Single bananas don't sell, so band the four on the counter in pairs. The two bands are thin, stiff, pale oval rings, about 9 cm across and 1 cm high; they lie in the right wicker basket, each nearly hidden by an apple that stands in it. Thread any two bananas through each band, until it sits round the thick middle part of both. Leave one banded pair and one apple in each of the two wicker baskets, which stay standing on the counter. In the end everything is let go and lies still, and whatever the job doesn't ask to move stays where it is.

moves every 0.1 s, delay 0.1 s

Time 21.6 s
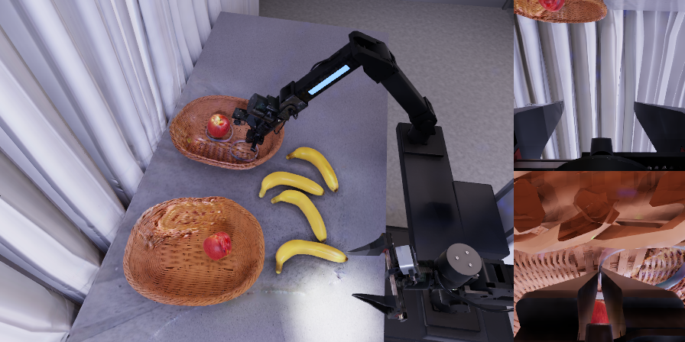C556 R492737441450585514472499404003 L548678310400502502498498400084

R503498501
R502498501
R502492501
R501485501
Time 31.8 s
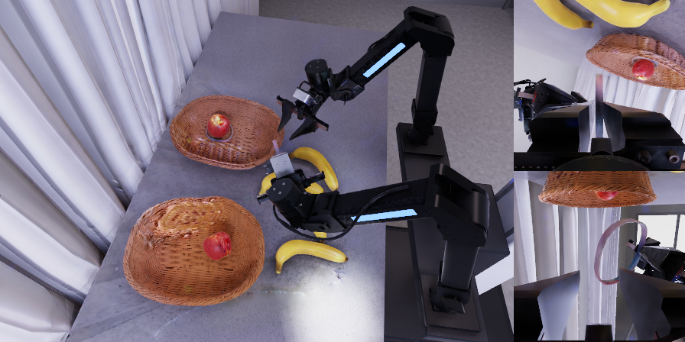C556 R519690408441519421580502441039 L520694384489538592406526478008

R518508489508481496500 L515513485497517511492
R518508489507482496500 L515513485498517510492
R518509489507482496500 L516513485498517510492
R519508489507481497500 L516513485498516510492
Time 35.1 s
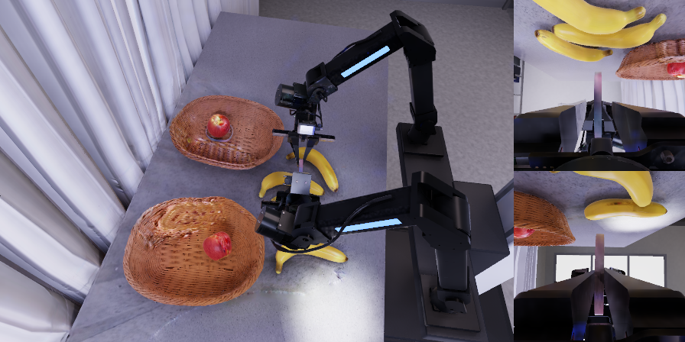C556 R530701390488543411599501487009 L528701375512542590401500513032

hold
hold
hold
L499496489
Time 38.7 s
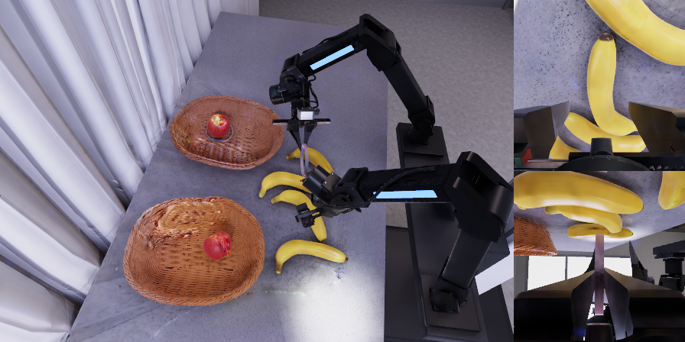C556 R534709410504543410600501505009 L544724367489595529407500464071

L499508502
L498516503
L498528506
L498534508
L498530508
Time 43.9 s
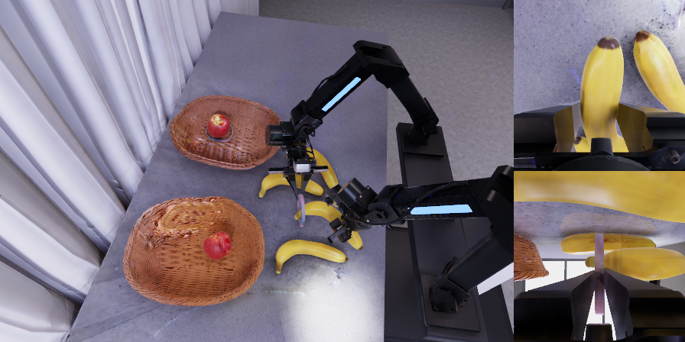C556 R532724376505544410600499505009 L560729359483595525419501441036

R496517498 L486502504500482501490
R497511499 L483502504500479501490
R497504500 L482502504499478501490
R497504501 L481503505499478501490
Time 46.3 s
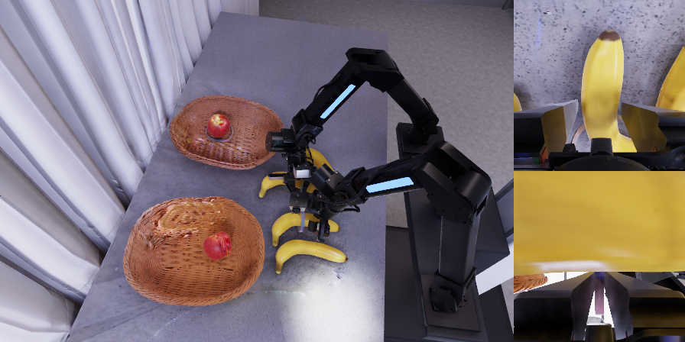C556 R531729375504541409600502505009 L540737367470595508479501402050

R500502501 L500501498
R500502501
hold
hold
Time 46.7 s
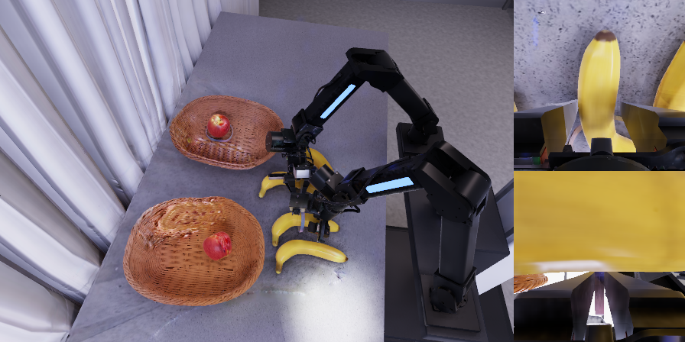C556 R531729375503541409600502504009 L540738366470595506479500402050

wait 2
L503489500
L506478499
L510468488500501501500
L513465476500502502500
L512477467500503503521
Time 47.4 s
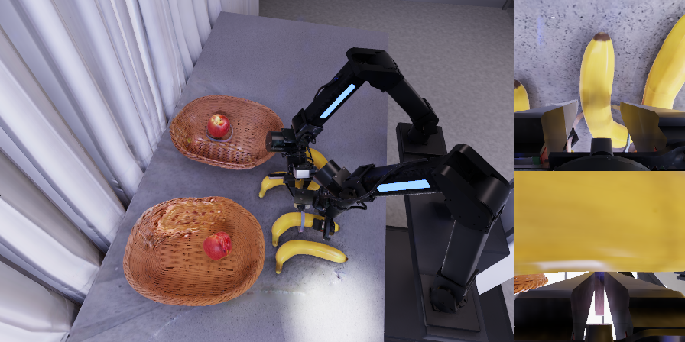C556 R531729375503542409600502504009 L542729364468594508479501402050

L508491468500503504521
L505498474500504503511
L502496482501504504500
L501495487502503503500
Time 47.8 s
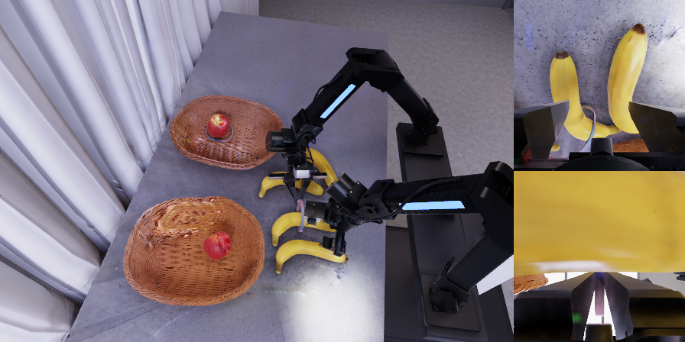C556 R531729375503542409600502504009 L546725351465593508477499403071

L501496490502503502500
L501497492502503502500
L501497494501503502500
L501497495
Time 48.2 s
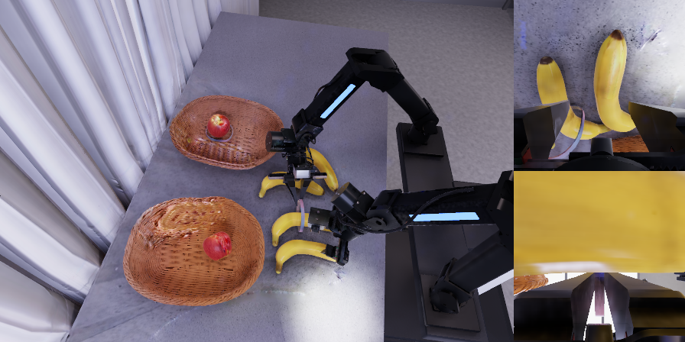C556 R531729375503542409600502504009 L547725346462592509475499403071

L501497495
L501498495502502501500
L501498496502502501500
L500497499
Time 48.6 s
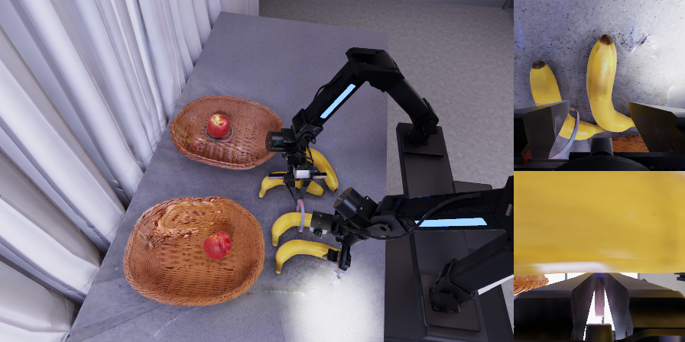C556 R531729375503542409600502504009 L547725344461592509474498404071

L499497501
L499498502
L500498502
L500498503
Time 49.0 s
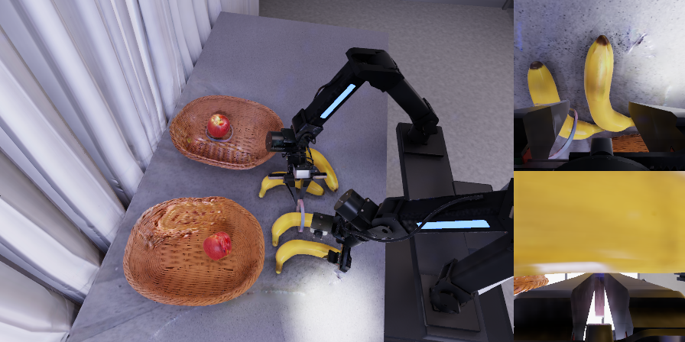C556 R531729375503542409600502504009 L547724343461592509473499404071

L500498503
L499498502
L499498501
hold
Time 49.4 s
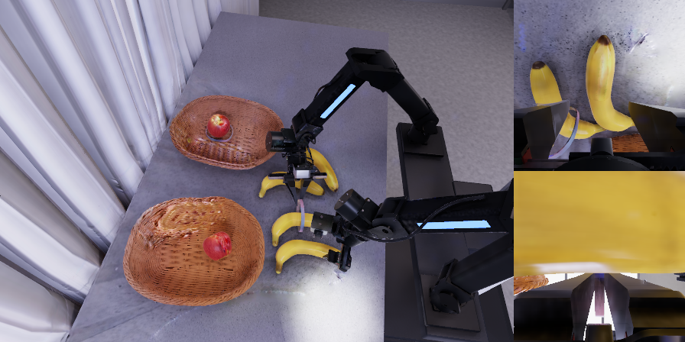C556 R531729375503542409600502504009 L547724343461591511472500404071

hold
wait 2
L498508501
L496517502
L493527502
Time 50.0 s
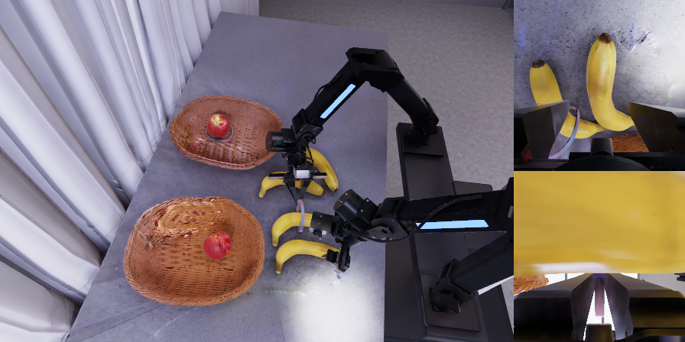C556 R531729375503542409600502504009 L547726344461591511472500404071

L490533503
L490529504
L492522504
L495511502
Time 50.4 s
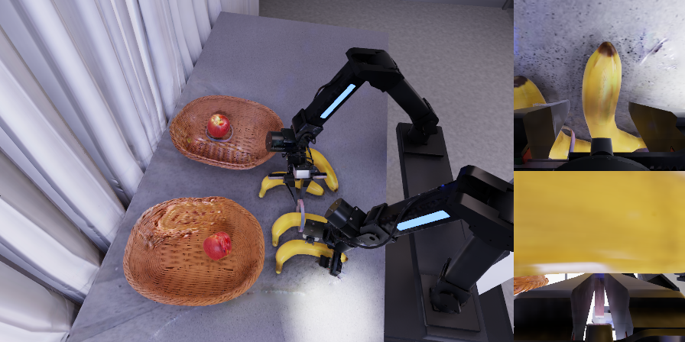C556 R531729375503542409600502504009 L544737345462592511472500404071

L498504500
L500502500500500500460
L502502499500500500460
L502502499500500500460
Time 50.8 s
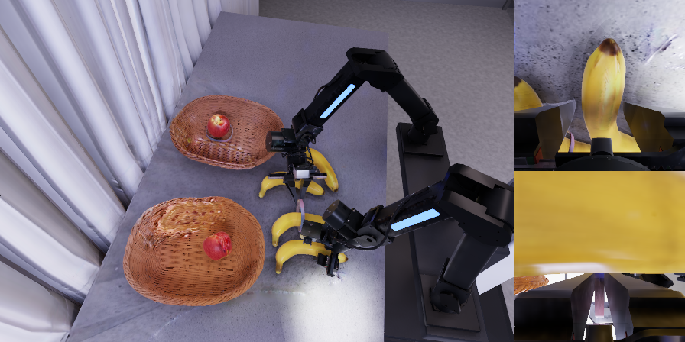C556 R531729375503542409600502504009 L543738345460591511472500404057

L502502499500500499462
L502501499500500499464
L502501499500500499464
L501501499500500499465
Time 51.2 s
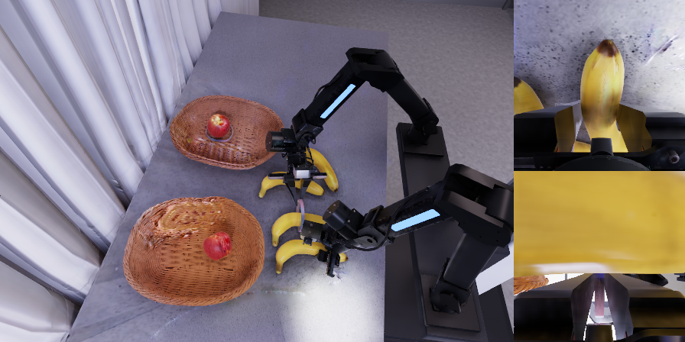C556 R531729375503542409600502504009 L543739345460591512472500404035

L501494499
L501486499
L501473500
L499464501
L499468500
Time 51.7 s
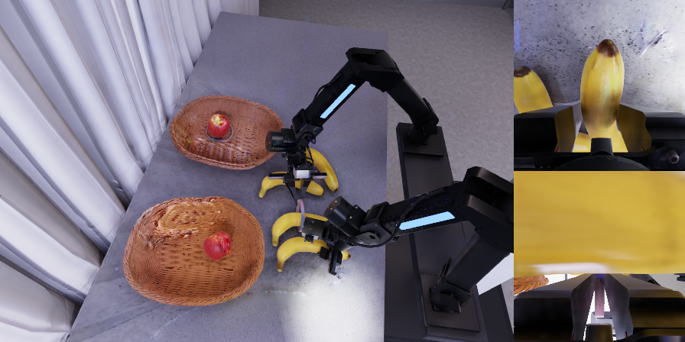C556 R531729375503542409600502504009 L543734345461591512472501404035

L501477499
L501489498
L500495499
L499497500
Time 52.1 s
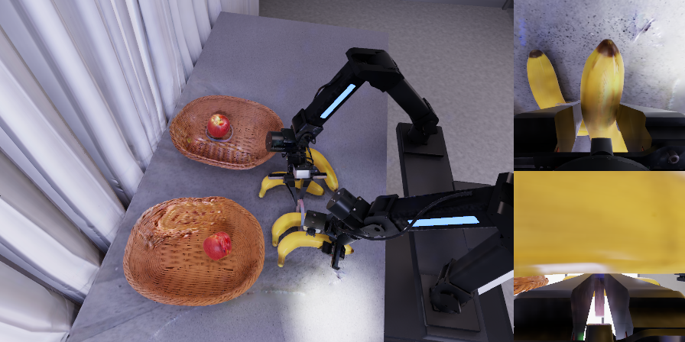C556 R531729375503542409600502504009 L544725345462592512472501404035

L497497501
L497497501
L497497501
L498498501
L498498501
L498499500
hold
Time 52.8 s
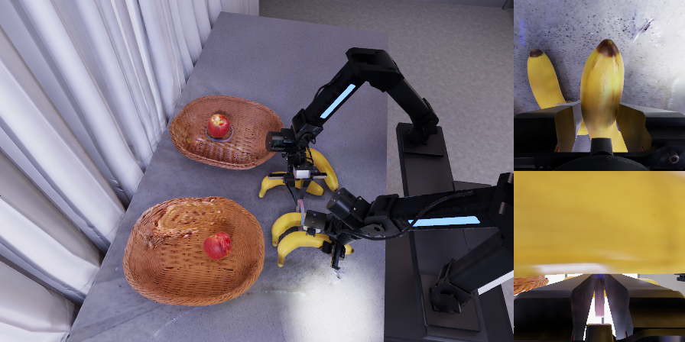C556 R531729375503542409600502504009 L543724345462592512472501404035

hold
hold
hold
L507497500499504500490
L513494501499508500490
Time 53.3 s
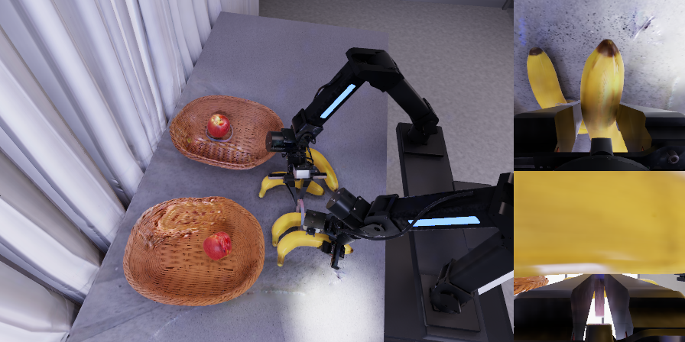C556 R531729375503542409600502504009 L543724345461591512472501404035

L524490503499515500490
L533489505500519499490
L537491508500521498490
L537494510499522498490
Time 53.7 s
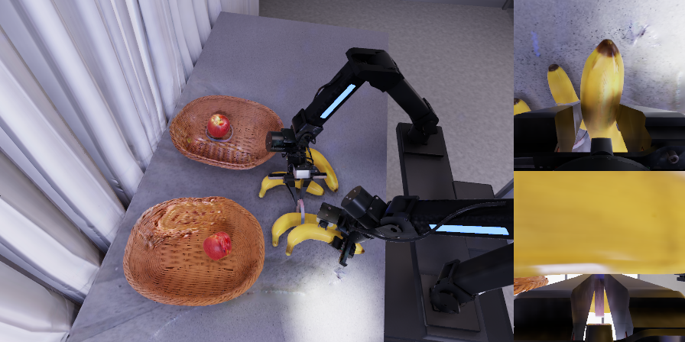C556 R531729375503542409600502504009 L552719346462591519455500411035

L538497513499522498490
L538499515499522498490
L533503516499522499490
L529506516499521499490
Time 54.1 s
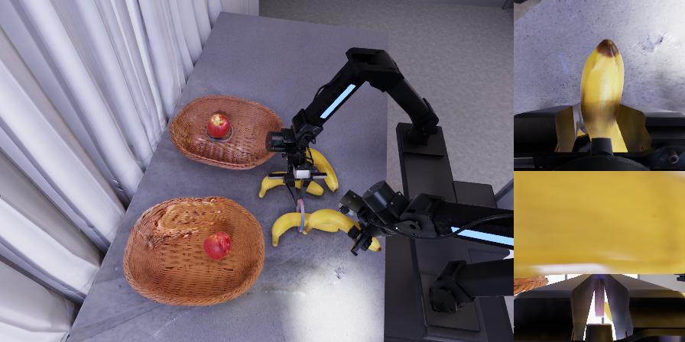C556 R531729375503542409600502504009 L565718351469591528432500427035

L514514516500521499490
L500521515501522499490
L485519512501518500490
L477514510501514501490
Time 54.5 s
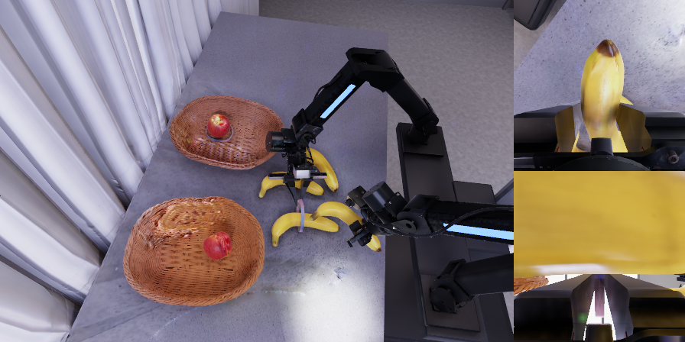C556 R531729375503542409600502504009 L569723355478592532417500444035

L476505509502504501490
L480501507502496501490
L486499506502489500490
L489500505501485499490
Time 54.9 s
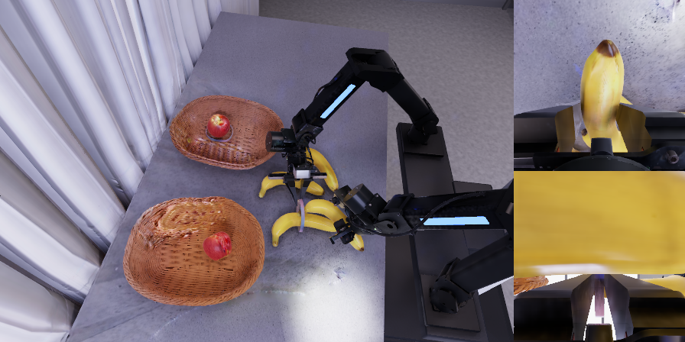C556 R531729375503542409600502504009 L560727358478592534414499449035

L490500505501483499490
L490500505501483499490
L489500505501483499490
L488500505501483499490
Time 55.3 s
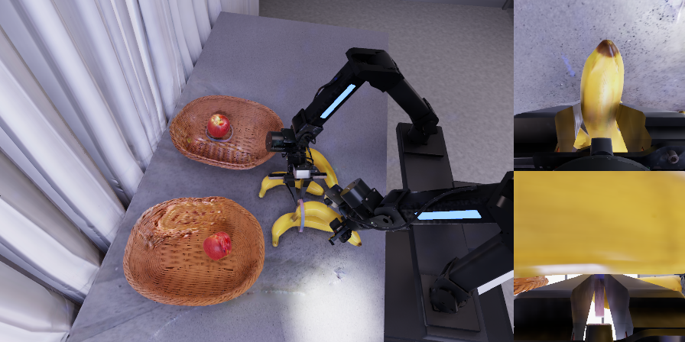C556 R531729375503542409600502504009 L556726360472592529426499433035

L487500505501483499490
L487500505501483500490
L487500505501483500490
L486501506501483499490
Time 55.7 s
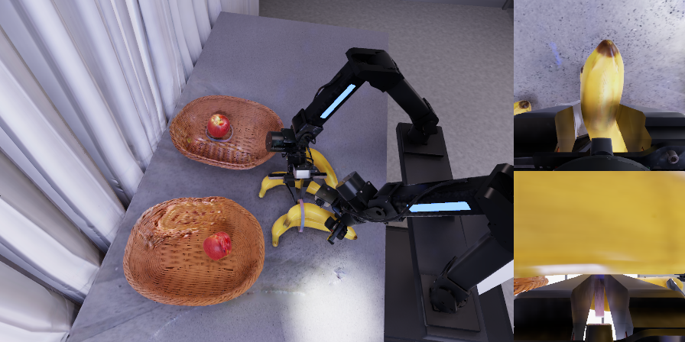C556 R531729375503542409600502504009 L551726362467591524441500419035

L485501506500482499490
L486501505500482499490
L486502504499482499490
L485502503499483499490
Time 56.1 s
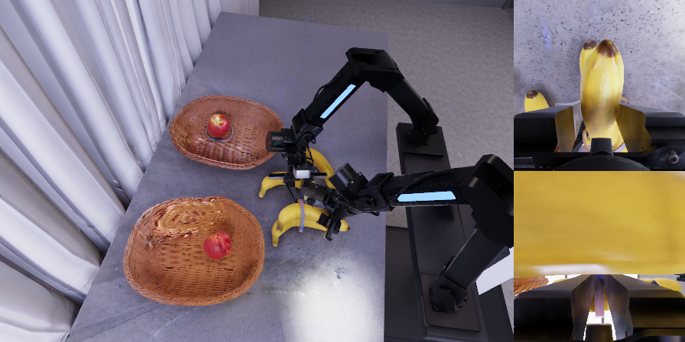C556 R531729375503542409600502504009 L544726365462591517460501408035

L489505502499486499490
L492509501499488499490
L497507499499493499520
L499504498499497500520
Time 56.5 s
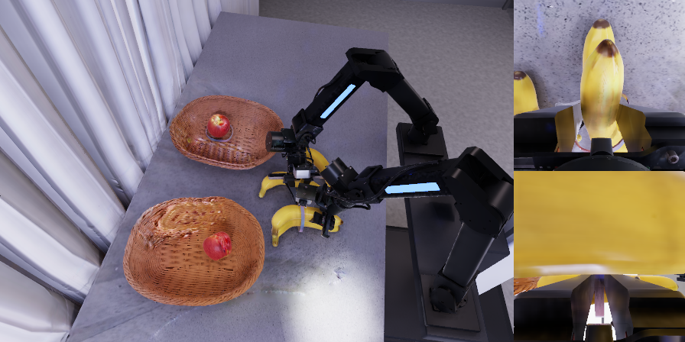C556 R531729375503542409600502504009 L540727366461591511475501403036

L500502499499499500516
L500502499
L501502499
L501502498
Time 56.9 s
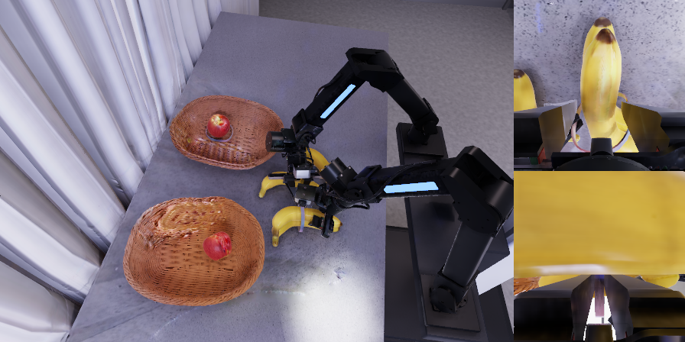C556 R531729375503542409600502504009 L540728366460591511476501403053

L501502498
L501509499
L501515500
L501515501
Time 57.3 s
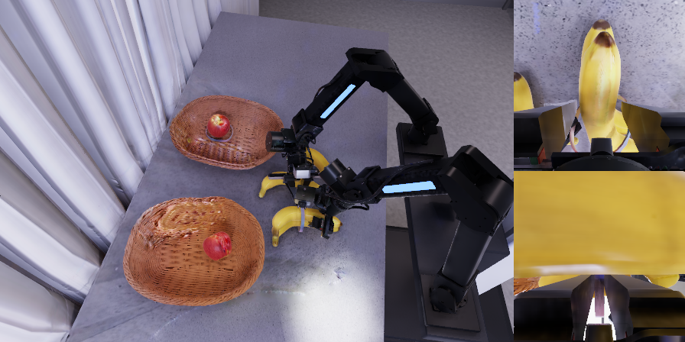C556 R531729375503542409600502504009 L540730366461591510476500403053

L499508502
L499506501
L499507501
L500508501
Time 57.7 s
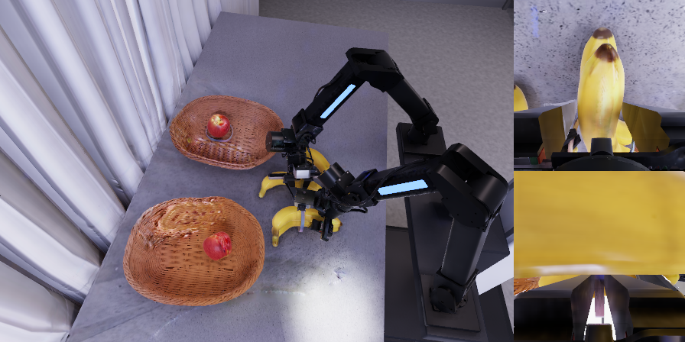C556 R531729375503542409600502504009 L540734366461591510476500403053

L500507501
L500507501
L499508500
L499505500
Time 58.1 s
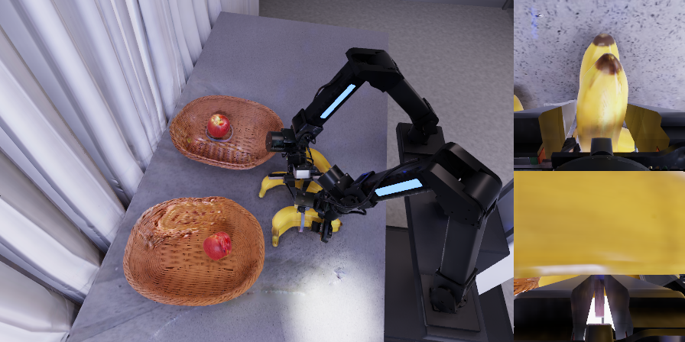C556 R531729375503542409600502504009 L540737366461591510476500403053

L500502500501500500460
L500500500501500500460
L500500500500500500460
L500500500500500500462
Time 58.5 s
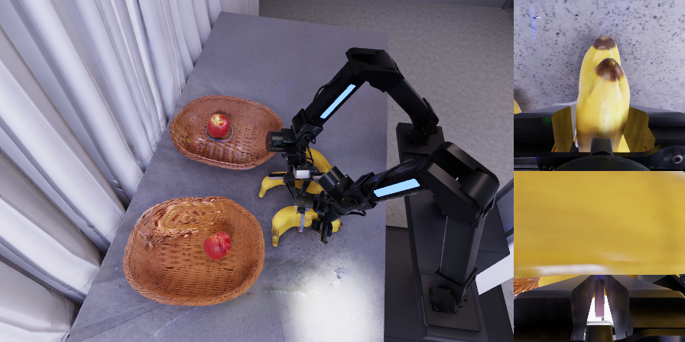C556 R531729375503542409600502504009 L540737366460591510476500403038

L500500500500500500462
L500500500500500500462
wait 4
R499500500500500500522
R499500500500500500522
R500497499499499500516
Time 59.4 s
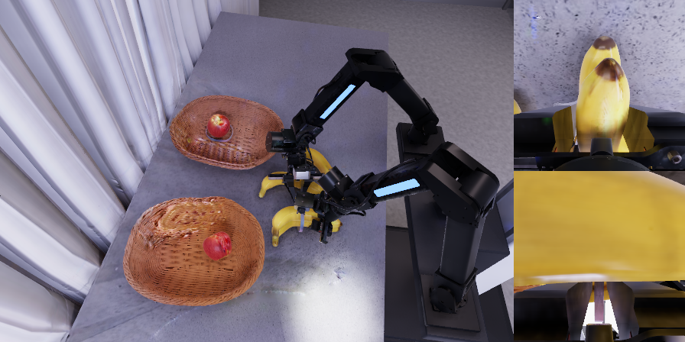C556 R531731375503545411600501504020 L540737366460591510476500403038

R500492498497499501500
R499492498497499500500
R499493498
R499495499
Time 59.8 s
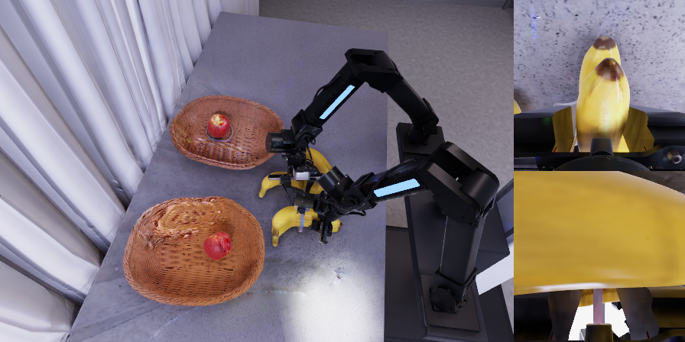C556 R531731375503544410600501504029 L540737366460591510476500403038

R500494508
R499490518
R499483527
R500478530
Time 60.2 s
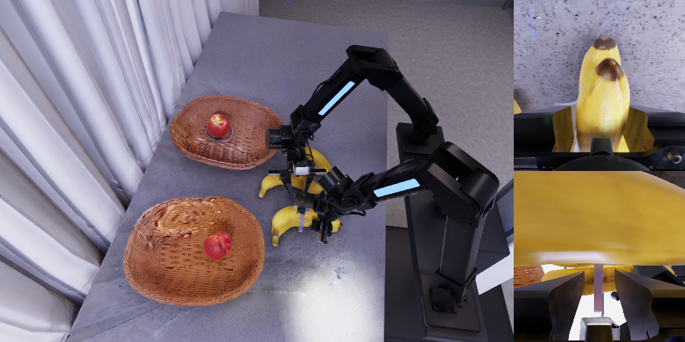C556 R531728379504543410600501505029 L540737366460591510476500403038

R501479526
R502481521 L500493500
R503483518 L500486500
R502489511 L500481500
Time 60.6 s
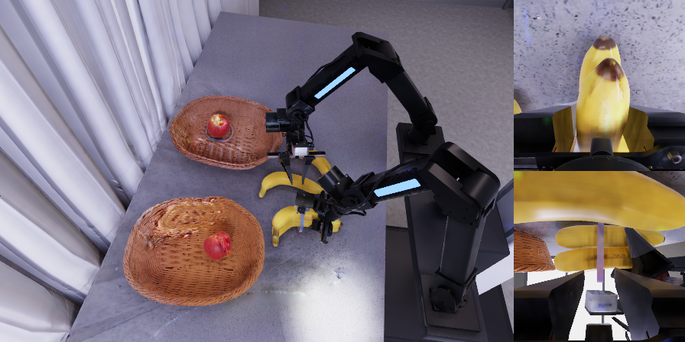C556 R530720389503543410600502505029 L540736366461592509476500403038

R502495504 L499481501
L500484500
L499486500
L499491501
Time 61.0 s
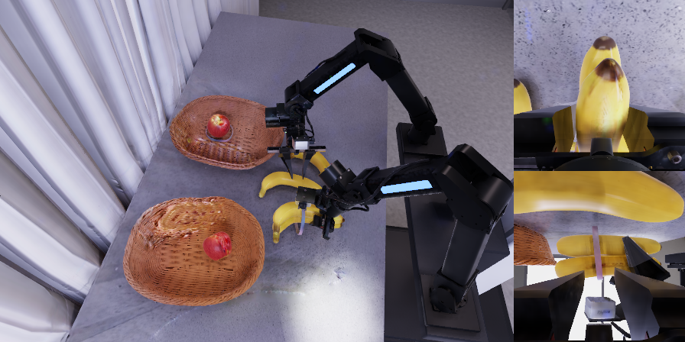C556 R530718391503543410600502505029 L540731366461592509476500403038

L499492501
L499491501
L498489502
L498489502
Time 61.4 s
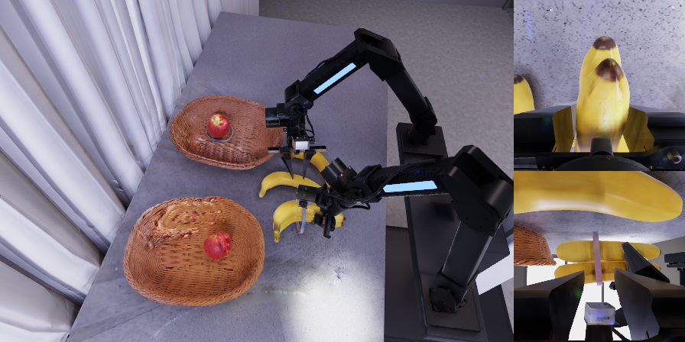C556 R531718391504543410600501505029 L541728366461592509476499403038

L499490501
L499493501
L498495501
L498497501
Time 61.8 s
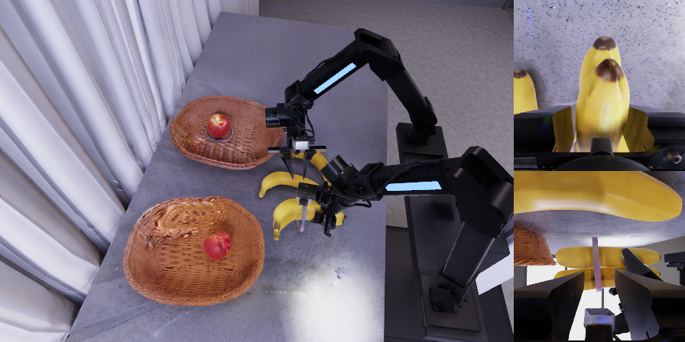C556 R531718391504543410600501505029 L541726366461592509476499403038

L498496502
L498496502
L498497502
L499498501
L499498501
